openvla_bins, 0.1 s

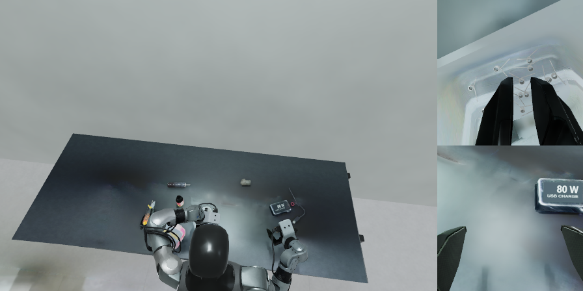R 262 369 1100, -29 -26 92, 94 -26 22, 82. L -63 384 1191, 22 58 78, -11 81 -57, 15. Camera 1217, 2 -57 -82

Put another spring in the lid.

128 128 128 128 128 128 255 128 128 128 128 128 129 3
